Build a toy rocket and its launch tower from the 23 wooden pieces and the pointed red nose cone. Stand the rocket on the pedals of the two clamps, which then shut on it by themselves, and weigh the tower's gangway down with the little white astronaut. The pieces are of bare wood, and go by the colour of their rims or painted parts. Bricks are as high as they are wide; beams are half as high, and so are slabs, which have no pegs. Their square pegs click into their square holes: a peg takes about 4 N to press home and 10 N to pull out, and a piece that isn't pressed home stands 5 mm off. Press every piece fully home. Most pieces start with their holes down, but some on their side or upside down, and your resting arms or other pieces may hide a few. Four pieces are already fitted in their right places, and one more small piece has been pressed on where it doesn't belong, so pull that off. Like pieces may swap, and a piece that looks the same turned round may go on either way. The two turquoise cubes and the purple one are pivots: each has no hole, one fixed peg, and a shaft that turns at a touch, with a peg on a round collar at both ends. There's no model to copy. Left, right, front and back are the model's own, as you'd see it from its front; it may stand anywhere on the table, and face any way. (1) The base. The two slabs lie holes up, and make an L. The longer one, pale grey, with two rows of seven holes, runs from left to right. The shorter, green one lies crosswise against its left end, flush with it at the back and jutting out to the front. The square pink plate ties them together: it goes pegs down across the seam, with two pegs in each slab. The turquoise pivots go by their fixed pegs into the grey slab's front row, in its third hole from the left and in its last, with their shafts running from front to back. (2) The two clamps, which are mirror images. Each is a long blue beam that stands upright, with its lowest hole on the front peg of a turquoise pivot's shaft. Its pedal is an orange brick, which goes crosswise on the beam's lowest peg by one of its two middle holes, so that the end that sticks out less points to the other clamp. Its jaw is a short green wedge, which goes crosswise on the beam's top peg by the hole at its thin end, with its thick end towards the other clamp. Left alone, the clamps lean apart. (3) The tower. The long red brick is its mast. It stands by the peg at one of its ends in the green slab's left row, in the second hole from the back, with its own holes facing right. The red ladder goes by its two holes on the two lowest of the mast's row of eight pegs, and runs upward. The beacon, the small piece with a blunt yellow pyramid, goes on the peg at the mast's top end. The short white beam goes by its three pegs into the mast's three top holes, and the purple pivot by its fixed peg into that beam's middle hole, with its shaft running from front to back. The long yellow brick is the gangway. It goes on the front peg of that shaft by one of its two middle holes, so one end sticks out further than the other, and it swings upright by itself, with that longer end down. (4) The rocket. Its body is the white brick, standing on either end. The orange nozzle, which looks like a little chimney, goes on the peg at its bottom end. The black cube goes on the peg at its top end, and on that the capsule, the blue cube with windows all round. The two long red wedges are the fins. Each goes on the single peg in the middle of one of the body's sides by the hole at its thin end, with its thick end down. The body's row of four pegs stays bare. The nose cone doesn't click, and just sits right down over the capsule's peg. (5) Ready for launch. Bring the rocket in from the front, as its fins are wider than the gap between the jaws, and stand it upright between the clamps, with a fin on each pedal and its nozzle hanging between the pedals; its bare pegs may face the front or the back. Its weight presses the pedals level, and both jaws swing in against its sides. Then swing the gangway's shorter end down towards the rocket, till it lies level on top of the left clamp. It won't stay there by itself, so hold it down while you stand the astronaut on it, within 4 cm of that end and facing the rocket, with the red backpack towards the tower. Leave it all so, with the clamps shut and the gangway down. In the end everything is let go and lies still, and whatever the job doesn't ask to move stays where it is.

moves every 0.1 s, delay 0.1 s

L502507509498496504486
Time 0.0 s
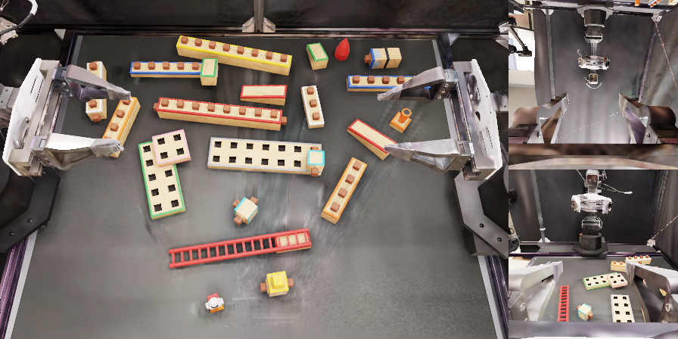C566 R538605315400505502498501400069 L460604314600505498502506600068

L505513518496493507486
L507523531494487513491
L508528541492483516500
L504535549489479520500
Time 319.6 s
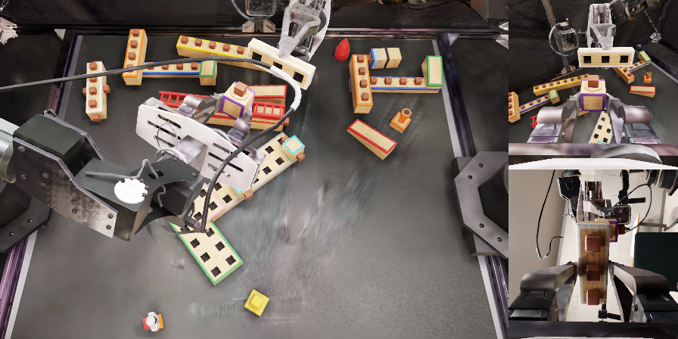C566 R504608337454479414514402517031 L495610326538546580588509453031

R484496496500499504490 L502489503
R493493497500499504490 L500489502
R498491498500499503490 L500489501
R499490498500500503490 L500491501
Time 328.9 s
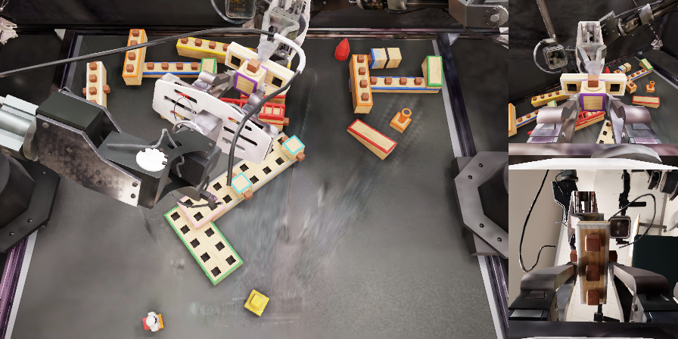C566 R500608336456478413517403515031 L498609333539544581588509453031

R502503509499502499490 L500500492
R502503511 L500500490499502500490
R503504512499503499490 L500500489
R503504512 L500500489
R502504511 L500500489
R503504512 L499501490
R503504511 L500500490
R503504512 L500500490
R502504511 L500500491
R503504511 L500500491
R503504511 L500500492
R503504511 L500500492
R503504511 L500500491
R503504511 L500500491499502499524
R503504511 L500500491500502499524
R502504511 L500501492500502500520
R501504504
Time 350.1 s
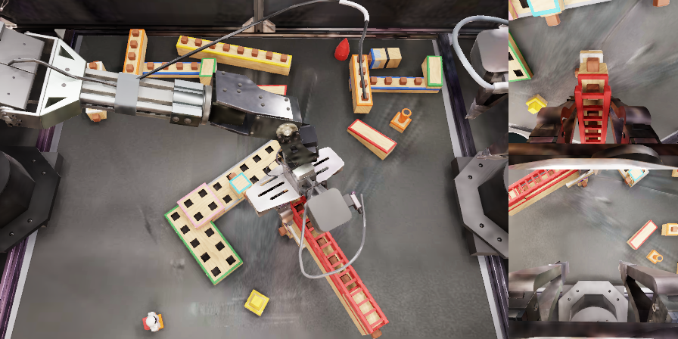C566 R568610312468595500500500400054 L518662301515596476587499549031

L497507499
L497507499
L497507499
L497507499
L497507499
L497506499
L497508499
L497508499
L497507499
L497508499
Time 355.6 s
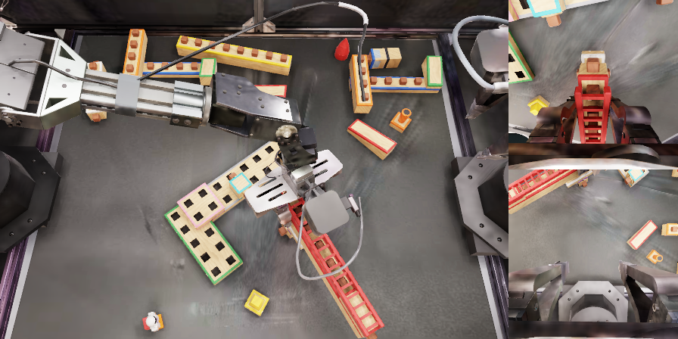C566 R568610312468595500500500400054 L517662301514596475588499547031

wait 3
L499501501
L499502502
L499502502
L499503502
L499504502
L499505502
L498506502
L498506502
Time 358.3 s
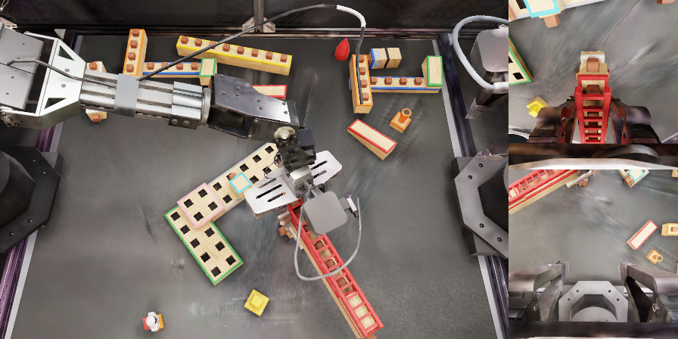C566 R568610312468595500500500400054 L517663301515596475588498547031

L499507501
L499507500
L499507501
L499507501
L499507501
L499506501
L500500500500500500490
L500500500
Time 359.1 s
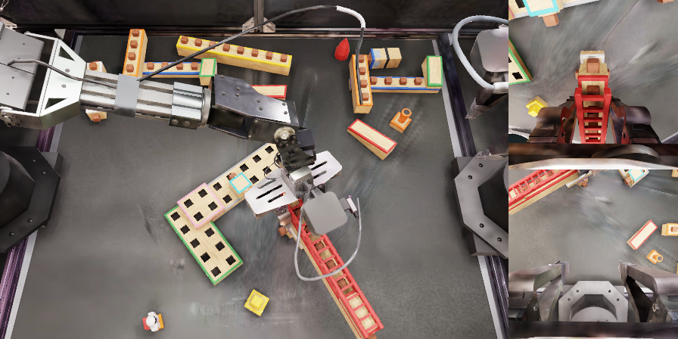C566 R568610312468595500500500400054 L518664301515596475588498547031

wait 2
L500496500
L500493501
L499491502
L500488505
L501489504
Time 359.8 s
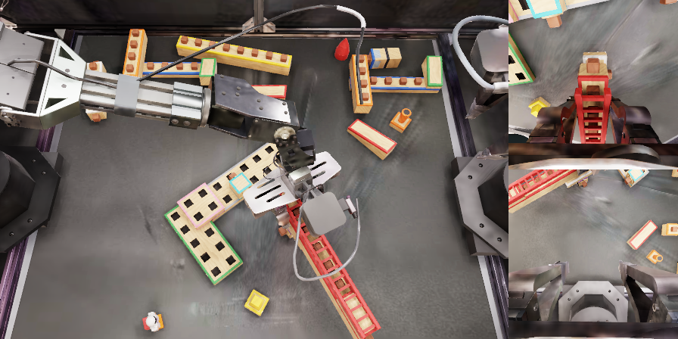C566 R568610312468595500500500400054 L517664300514596475589500546031

L502489504
L503490504
L503492504
L503493504
L503494504
L503495504
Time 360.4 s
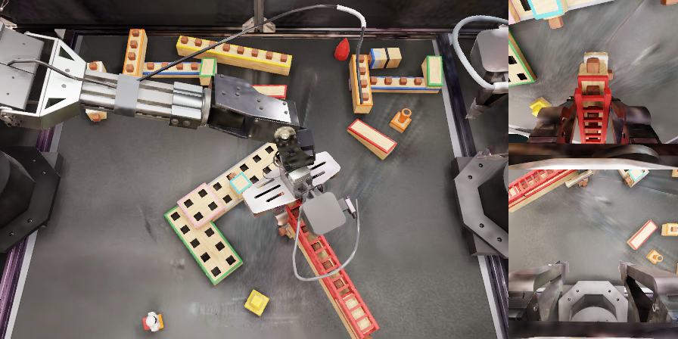C566 R568610312468595500500500400054 L516664300513596475589500546031

L502494505
L502494504
L502495504
L502494504
L501495504
L501494503
L501495502
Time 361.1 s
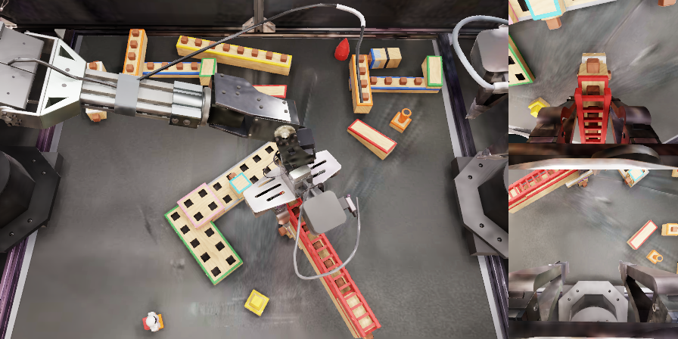C566 R568610312468595500500500400054 L517664301514596475588499547031

L501495501
L501495499
L500495500
L500497500
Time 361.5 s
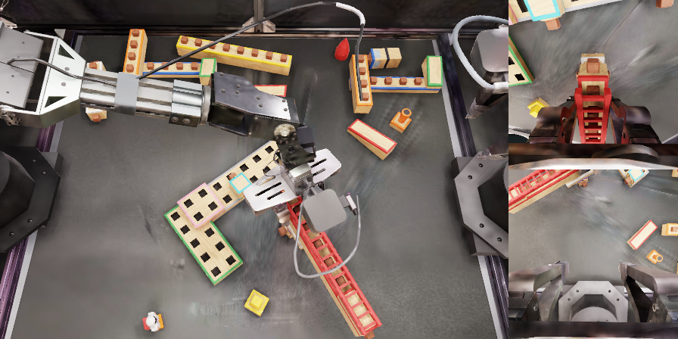C566 R568610312468595500500500400054 L517663301514596475588499547031

L500498499
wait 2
L499502500
hold
L499502500
L499503500
L500503500
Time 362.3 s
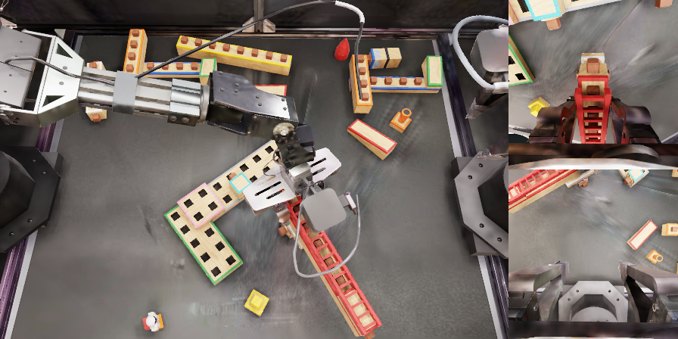C566 R568610312468595500500500400054 L517663301514596475588499547031

L500502500
L501503500
L501503500
L501502500
L501503500
L500504500
L500504500
L500504500
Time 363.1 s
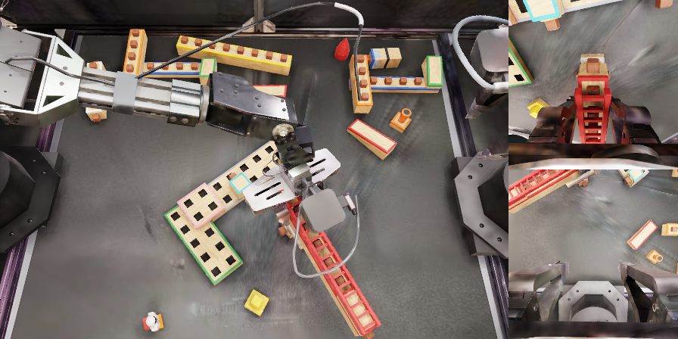C566 R568610312468595500500500400054 L517663302515596475588498547031

L500504500
L500504500
L501504499
L501503499
L500504500
L500504500
L499504500
L499505500
L499506500
L500506500
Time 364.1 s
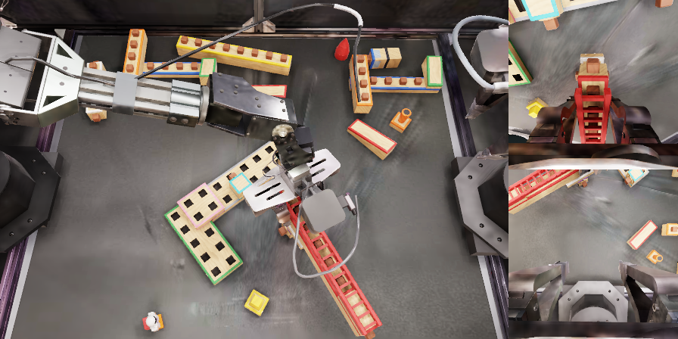C566 R568610312468595500500500400054 L517664301516596475588498547031

L499507500
L499504499
L499503500
L499502500
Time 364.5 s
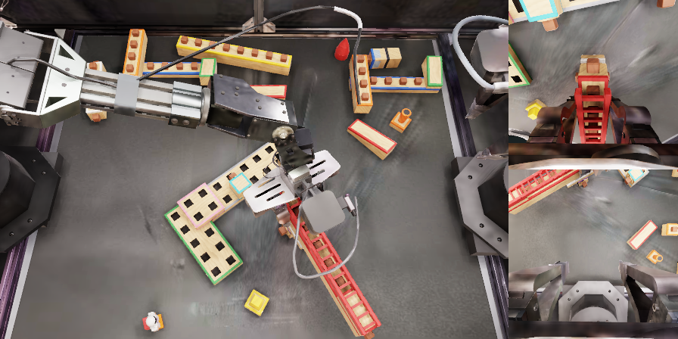C566 R568610312468595500500500400054 L517665301515596475588498547031

L499502500
L500502500
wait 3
L499504501500501501490
L497509501499501503490
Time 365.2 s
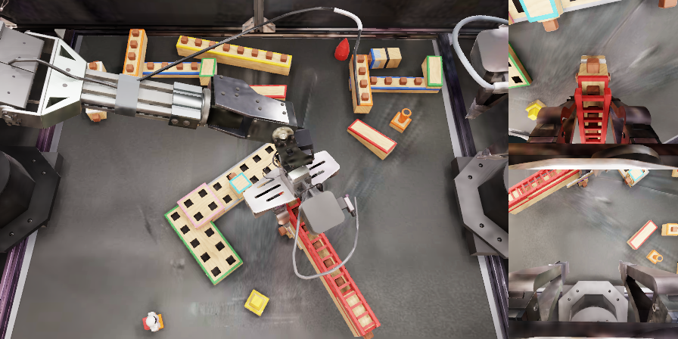C566 R568610312468595500500500400054 L517665301515596475588498547031

L496511500500501503490
L495514500500502504490
L495514501501502503490
L494517500501501504490
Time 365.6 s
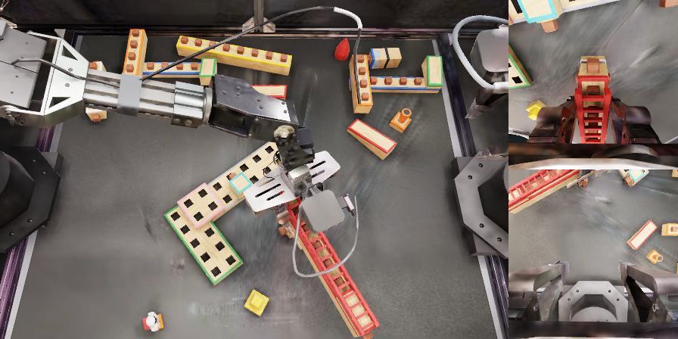C566 R568610312468595500500500400054 L517665301514595474589499546031

L493520500501500505490
L492519500501500505490
L492520500501501505490
L490523500501502505490
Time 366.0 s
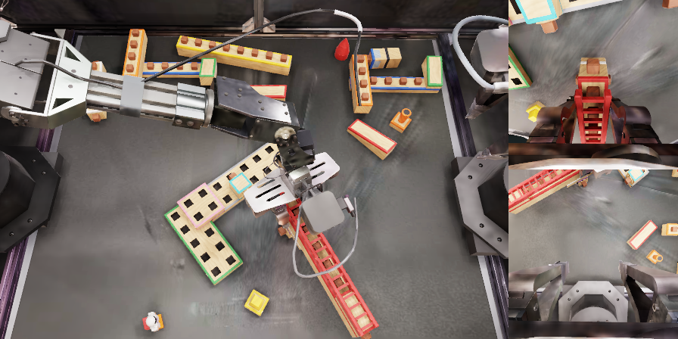C566 R568610312468595500500500400054 L517667301514595474589500546031

L489524501501501506490
L488528501501500507490
L487529501502501507490
L500500500500500500490
L500500500
L497504500
L497504500
L498503500
L498502501
L498502501
L498502501
L498502501
L498502500
L498502500
L498503500
L498502500
L499501500
hold
L499502500
hold
L499502500
L499502500
L499502500
hold
L499502500
L498490499501501500490
L497479498502502501490
L493461496504504501490
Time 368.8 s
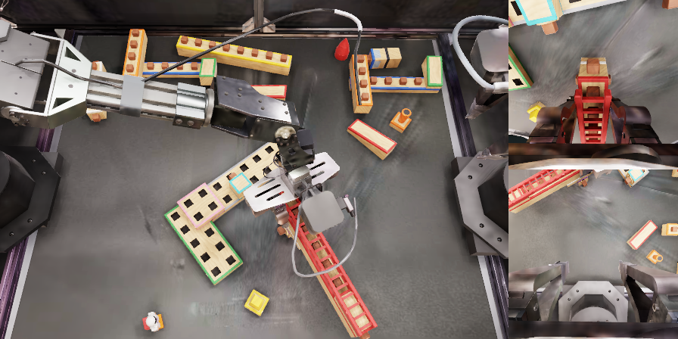C566 R568610312468595500500500400054 L516666302512596474589501545031

L491444493506507500490
L486425488510511498490
L478415484515515497490
L469417486520517498490
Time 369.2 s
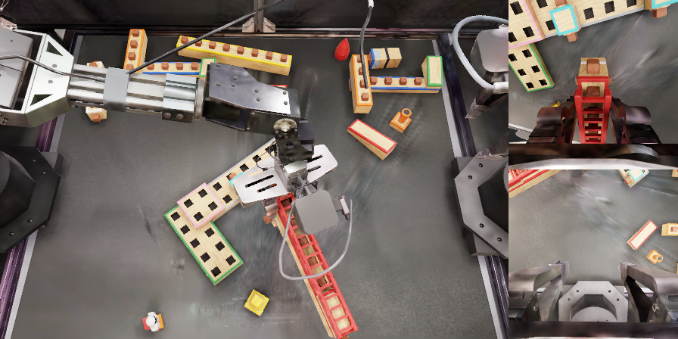C566 R568610312468595500500500400054 L510654302503599484593503537031

L463419488523518498490
L459430494527520496490
L457440499530523494490
L458450502532525494490
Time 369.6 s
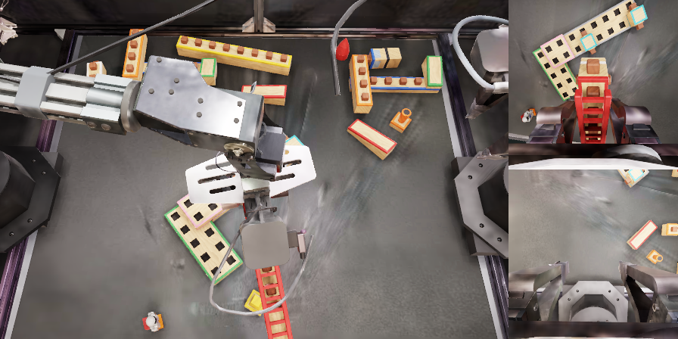C566 R568610312468595500500500400054 L496632300502599514599495515031

L461457505532526494490
L465457508532526493490
L468456510531526492490
L472456509531526491490
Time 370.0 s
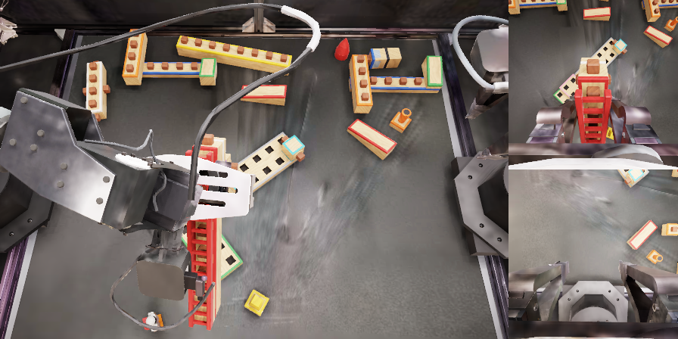C566 R568610312468595500500500400054 L483618302518586548598491481031

L475456509531526490490
L479468505532525488490
L482480502532525487490
L487499497527524487490
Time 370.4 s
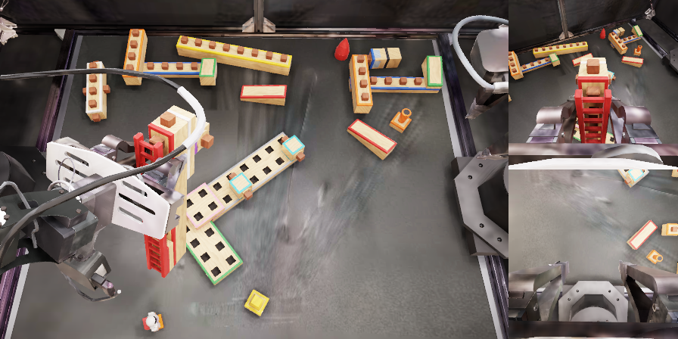C566 R568610312468595500500500400054 L474606305544560567586494449031

L490512494523523487490
L493524492517520490490
L494529492513517492490
L496526493508513494490
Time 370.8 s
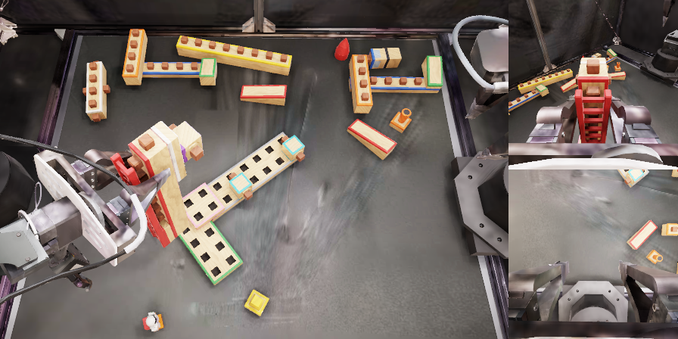C566 R568610312468595500500500400054 L469613303569535564569499427031

L496522495506510496490
L498512496504506498490
L500505497503504499490
L501501497
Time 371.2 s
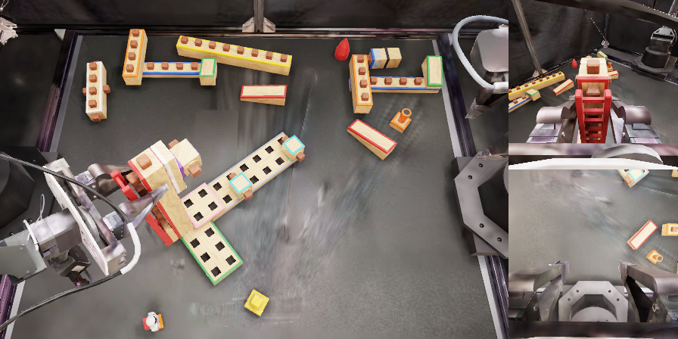C566 R568610312468595500500500400054 L468619302574530560563499423031

L501500498
L501500498
L501500498
hold
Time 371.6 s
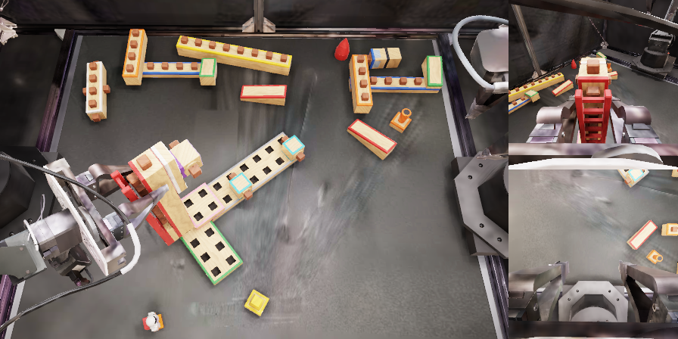C566 R568610312468595500500500400054 L469618302575529560562500422031

hold
hold
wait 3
L501501499499499501490
L500501500498499502490
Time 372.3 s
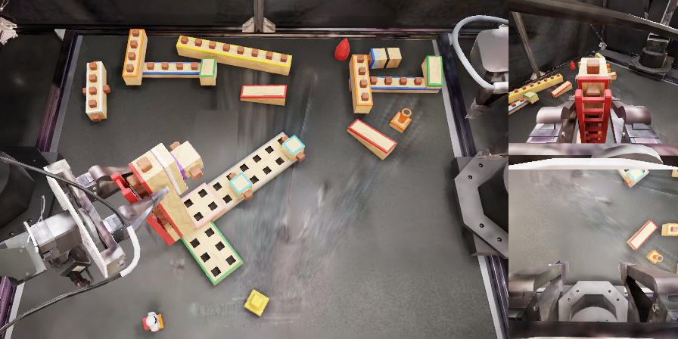C566 R568610312468595500500500400054 L469619301575529559562500421031

L500502500
L501501499
hold
hold
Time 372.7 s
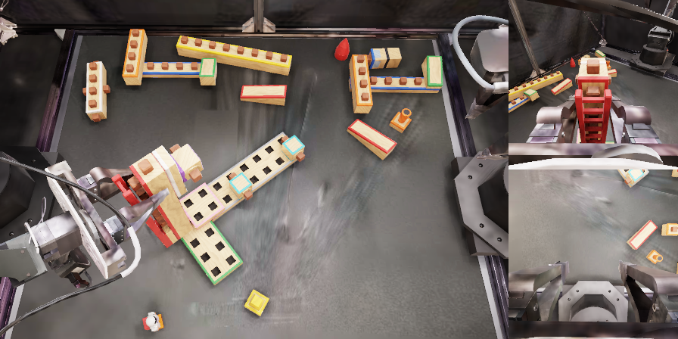C566 R568610312468595500500500400054 L469620301575530559562501421031

L501501500
L501502500
L501502501
L501503501
L502502502
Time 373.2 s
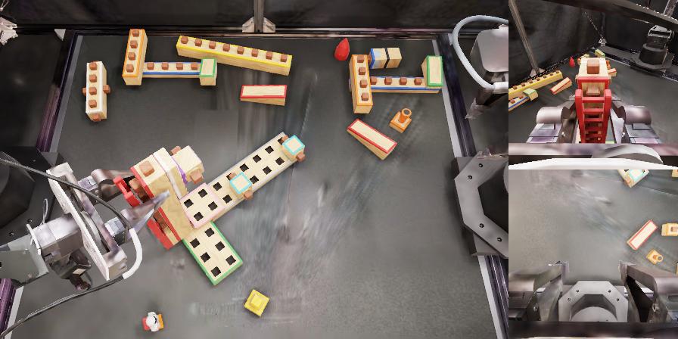C566 R568610312468595500500500400054 L469621301575531559562500421031

L503501504
L502500504
L501500504
L501500503
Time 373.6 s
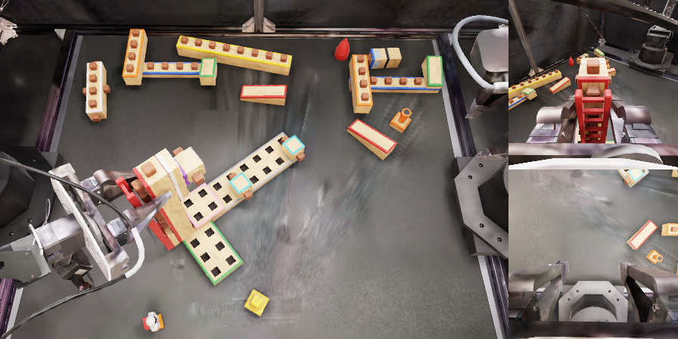C566 R568610312468595500500500400054 L469621301575531558561500421031

L501501504
L501501504
L501502503
L500502502
L499502502
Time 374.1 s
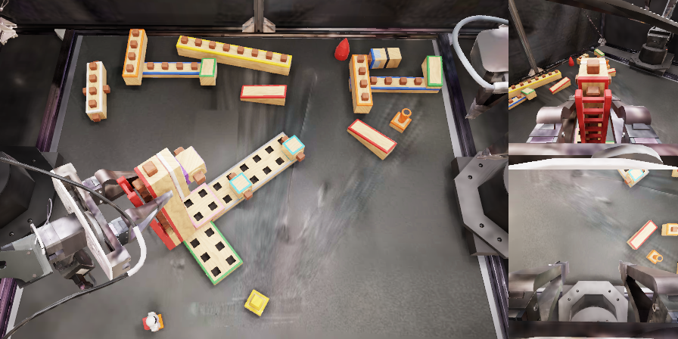C566 R568610312468595500500500400054 L470621301575531558561500421031

L499503503
L500503503
L500503502
hold
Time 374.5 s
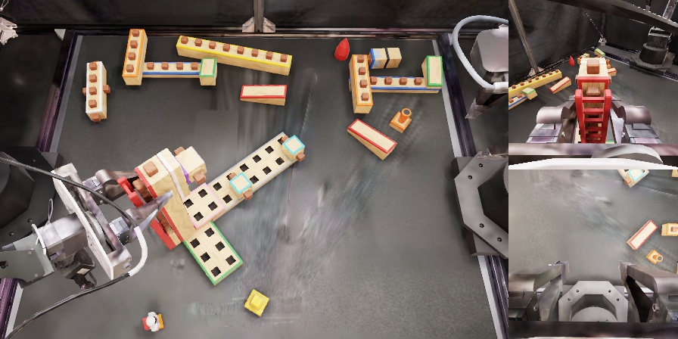C566 R568610312468595500500500400054 L470622301575531559562500421031

L499502501
L499502501
L499503501
L499503501
L500503501
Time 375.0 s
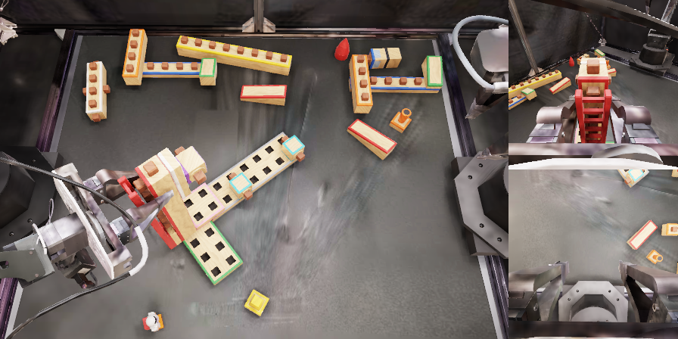C566 R568610312468595500500500400054 L470622301575530559562500421031

L499504501
L500500500
L500500500
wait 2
L499496500
L500490500
L498487499
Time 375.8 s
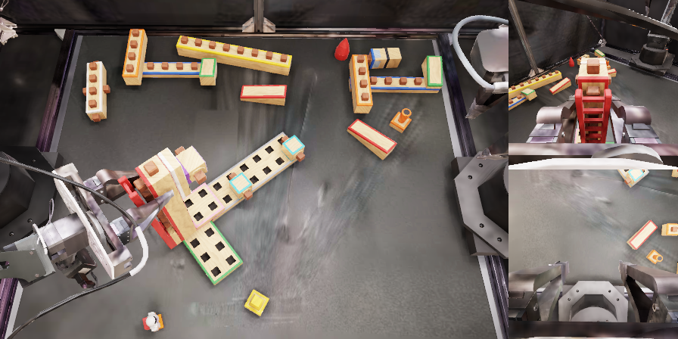C566 R568610312468595500500500400054 L470622301575530559562501421031

L496485499499501499490
L498486498499501497490
L499489497499501497490
L500493496
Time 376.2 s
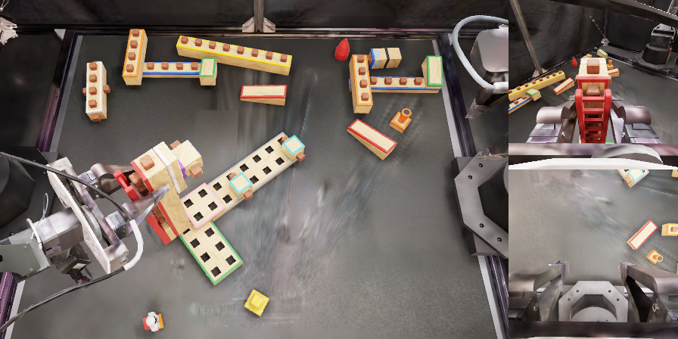C566 R568610312468595500500500400054 L468620303574531560563502422031

L501495495
L501497495
L501498495
L501498495
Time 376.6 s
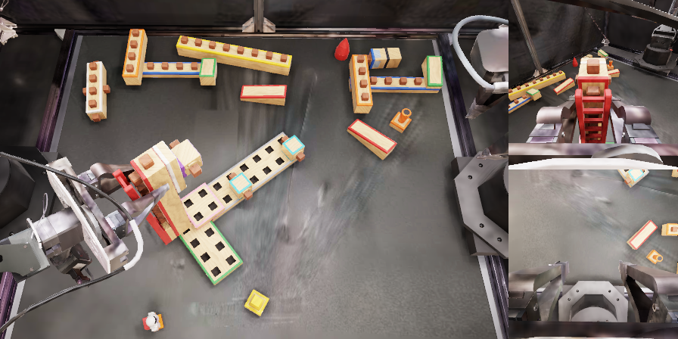C566 R568610312468595500500500400054 L468620303574531560563501422031

L501498495
L501498495
L500498495
L500498496
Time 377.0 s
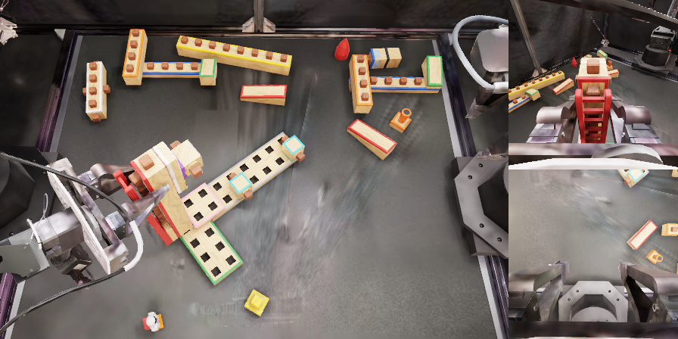C566 R568610312468595500500500400054 L469620302574530559562500422031

L500499498
hold
hold
hold
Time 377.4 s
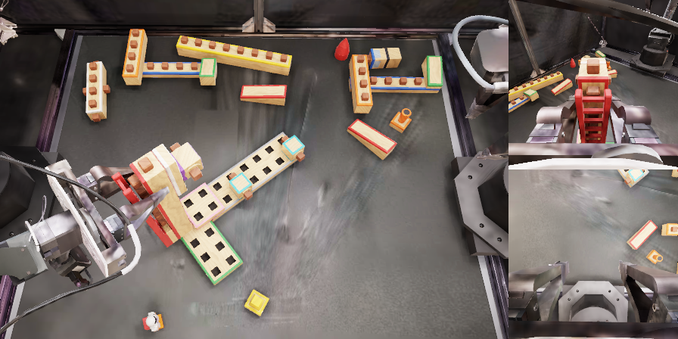C566 R568610312468595500500500400054 L469620302575530559562500421031

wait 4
L500501500
L499503500
L499504500
L500505500
L502504502
L503503503
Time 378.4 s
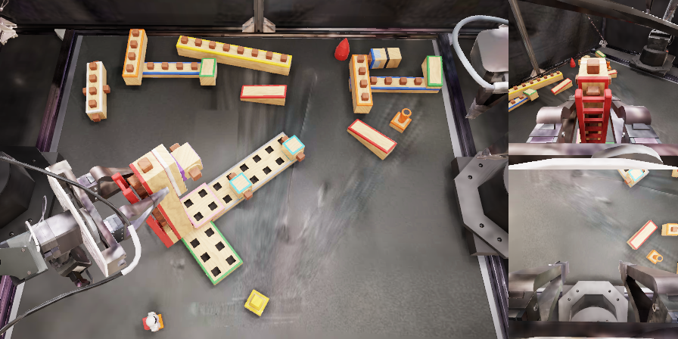C566 R568610312468595500500500400054 L468620302575530559562500421031

L502502503
L502502503
L501503504
L501503504
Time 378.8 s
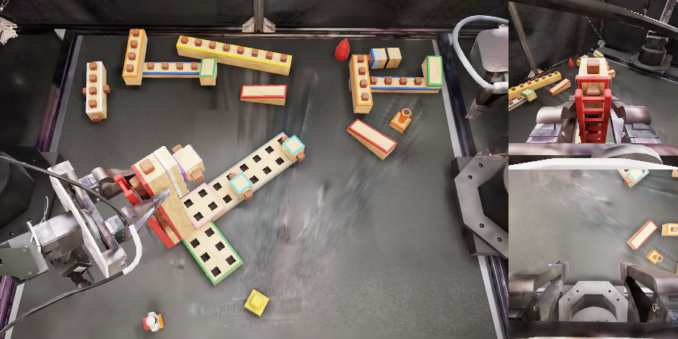C566 R568610312468595500500500400054 L469621301576530558561500421031

L501503504
L500504504
L500503502
L500503501
hold
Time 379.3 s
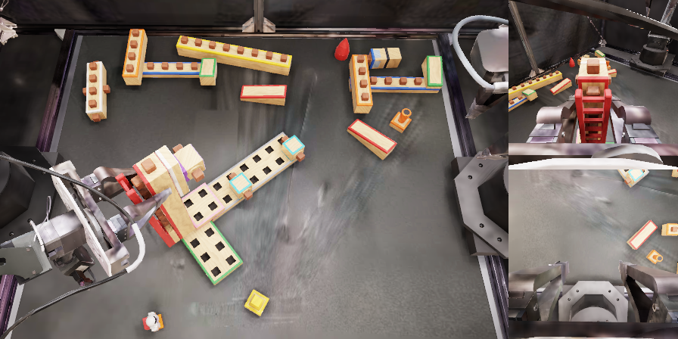C566 R568610312468595500500500400054 L469622302575530559561500421031

hold
L500501501
hold
L500501501
L500501500
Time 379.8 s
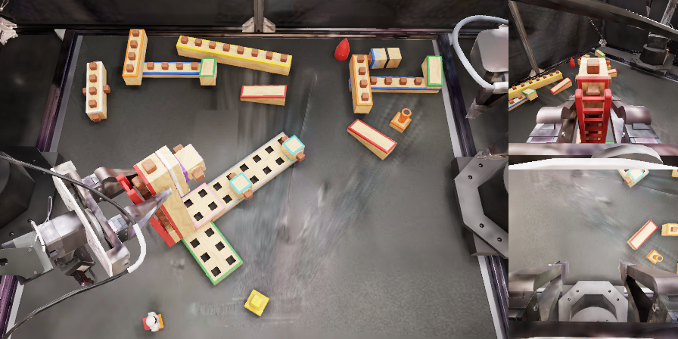C566 R568610312468595500500500400054 L469622302575530559561500421031

hold
L500501500
L500502500
L500503500
L500503501
